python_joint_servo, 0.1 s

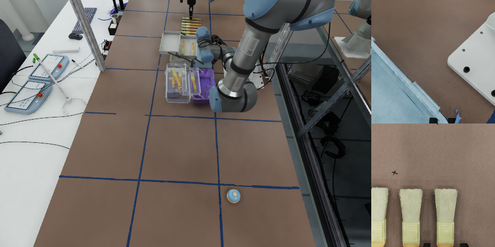R joints 56 -105 90 -46 125 44, 369 -697 22, 0 0 -100, -1 -100 0, 38. L joints -17 -133 -88 -111 -121 51, 208 -54 56, -32 -30 -90, -69 72 0, 16. Camera 380 1118 1009, 0 -56 -83, -100 -3 2
right.servo_j([0.973, -1.828, 1.575, -0.805, 2.177, 0.771])
right.gripper.move(0.038)
left.servo_j([-0.290, -2.315, -1.537, -1.940, -2.115, 0.898])
left.gripper.move(0.016)

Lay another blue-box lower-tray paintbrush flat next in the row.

right.servo_j([1.006, -1.865, 1.734, -0.949, 2.193, 0.669])
right.gripper.move(0.036)
left.gripper.move(0.000)
